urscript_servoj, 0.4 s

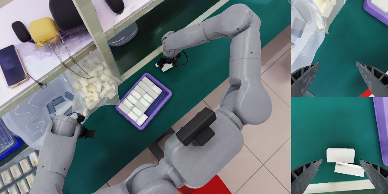R joints 12 -47 -58 -91 -24 -27 31, 384 -272 47, 0 0 -100, 14 99 0, 82. L joints -33 -29 64 -103 -66 49 -26, 348 333 132, 0 0 -100, -77 -63 0, 82. Camera 120 124 1089, 18 -15 -97, -64 -77 0
servoj([0.2085, -0.8260, -1.0190, -1.5852, -0.4114, -0.4707, 0.5445]) # right
rq_move(2) # right
servoj([-0.5702, -0.5002, 1.1218, -1.8051, -1.1554, 0.8466, -0.4564]) # left
rq_move(3) # left

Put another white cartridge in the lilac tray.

servoj([0.1402, -0.8557, -1.0156, -1.5328, -0.4310, -0.4494, 0.5072]) # right
rq_move(0) # right
rq_move(1) # left
